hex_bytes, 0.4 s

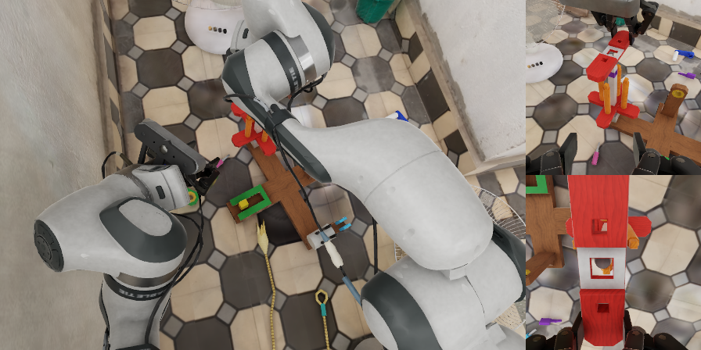R 110 703 449, 22 97 12, -50 0 87, 41. L -72 654 246, 44 66 61, 81 0 -59, 60. Camera 1003, 8 95 30, 100 -8 0

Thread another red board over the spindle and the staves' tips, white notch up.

7ED7F283A7F485080DFD780080080080080080053A
